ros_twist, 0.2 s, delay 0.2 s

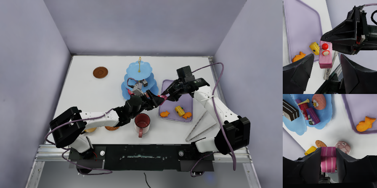R 284 -127 171, 37 38 -85, -56 -64 -53, 29. L 250 -88 186, 70 -69 -18, -25 -48 84, 60. Camera -165 19 933, 52 -1 -86, 0 -100 2

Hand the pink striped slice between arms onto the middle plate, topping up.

right_twist: {linear: {x: 0.000, y: 0.000, z: 0.000}, angular: {x: 0.00, y: 0.00, z: 0.00}}
right_gripper: {position: 0.000}
left_twist: {linear: {x: 0.001, y: 0.001, z: -0.007}, angular: {x: 0.07, y: -0.02, z: 0.00}}
left_gripper: {position: 0.019}
